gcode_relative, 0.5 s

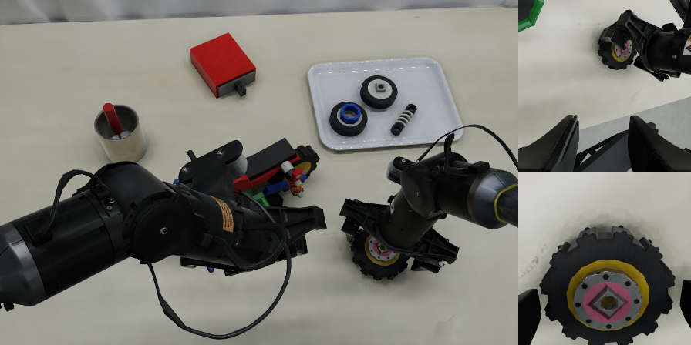R 236 -206 37, 0 0 -100, -48 -88 0, 96. L 179 -32 211, 13 -57 -81, 3 -82 58, 37. Camera -6 20 737, 47 -5 -88, -4 -100 4

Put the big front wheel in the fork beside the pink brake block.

T1 G91 G1 X0.2 Y0.5 Z-14.3 A0.0 B0.0 C0.0 S96.9
T2 G91 G1 X0.0 Y0.0 Z0.0 A0.0 B0.0 C0.0 S38.2
